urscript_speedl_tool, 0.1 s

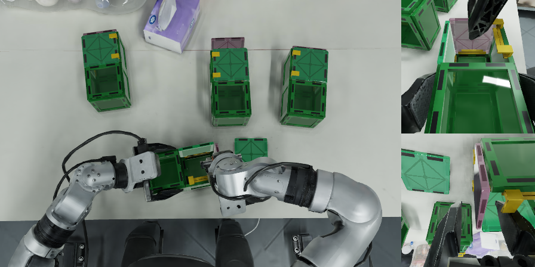R 41 788 134, -9 93 35, -98 -1 -21, 37. L -52 784 114, 86 48 17, 19 0 -98, 81. Camera 860, 0 97 24, 100 0 0

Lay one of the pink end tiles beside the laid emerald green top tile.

speedl(in_tool([-0.005, -0.005, 0.000, 0.03, 0.02, 0.01]), a=5) # right
rq_move(255) # right
speedl(in_tool([0.000, 0.000, 0.000, -0.02, 0.00, -0.03]), a=5) # left
rq_move(58) # left
